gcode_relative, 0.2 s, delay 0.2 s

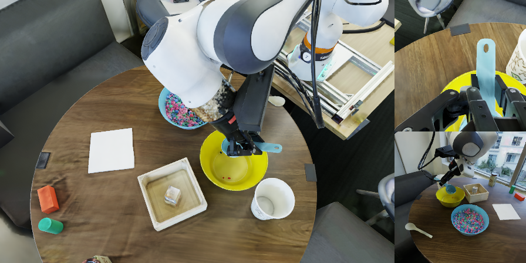R 584 161 136, -34 54 -77, 86 51 -2, 23. Camera 857 247 677, -32 -34 -89, -74 67 1

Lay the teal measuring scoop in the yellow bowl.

G91 G1 X-0.4 Y-0.1 Z-0.3 A-0.1 B0.1 C0.0 S0.3
